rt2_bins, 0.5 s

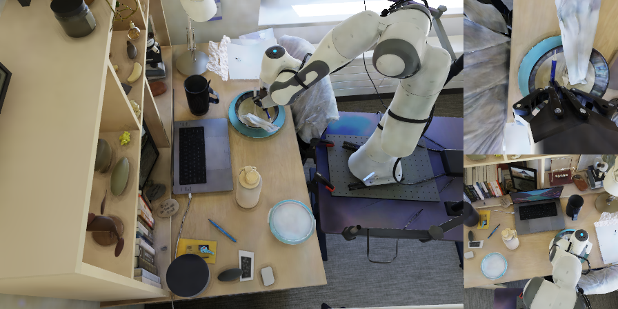R 438 -231 70, 0 -1 -100, 94 34 0, 10. Camera 550 603 1231, 2 -45 -89, -100 -6 1

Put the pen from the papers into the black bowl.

0 128 128 128 128 128 128 255
